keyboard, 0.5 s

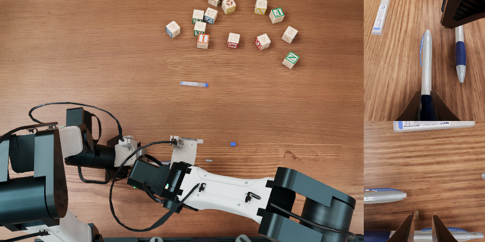R 6 876 154, 6 93 36, 100 -3 -9, 18. L -92 883 182, 79 61 0, 2 -3 -100, 11. Camera 898, 0 95 32, 100 0 0

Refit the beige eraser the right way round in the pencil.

R> a1 x1 L> x1
